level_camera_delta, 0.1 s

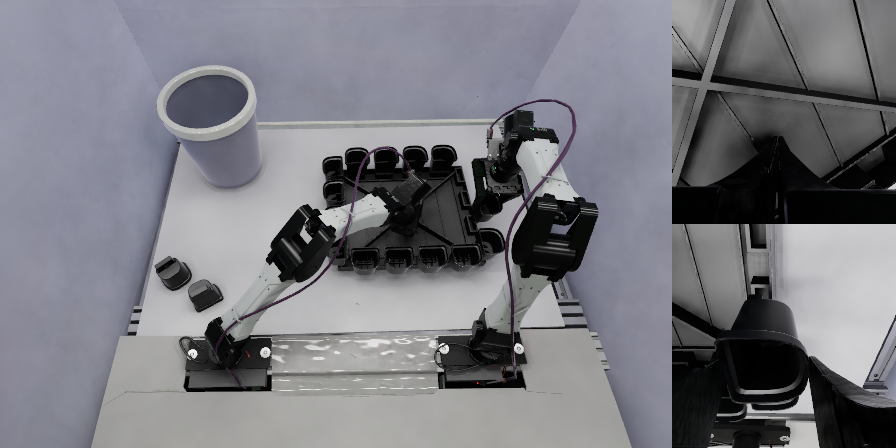R 403 824 540, -1 98 22, 100 0 4, 61. L 214 939 505, 46 83 32, 86 -32 -39, 0. Camera 960, 0 87 49, 100 1 0

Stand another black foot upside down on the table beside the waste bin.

R483479512517501507459 L485524491495500508500
